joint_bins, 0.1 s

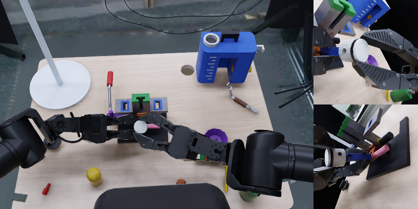R joints -60 -60 86 -131 139 -24 16, 429 19 145, 56 74 -37, -81 39 -45, 38. L joints -52 50 -75 -85 20 -17 -32, 473 25 68, 23 -86 -45, -87 2 -49, 16. Camera 19 0 906, 54 -3 -84, -5 -100 0

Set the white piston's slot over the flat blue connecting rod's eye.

128 128 128 129 129 129 128 0 128 128 128 128 128 128 128 0
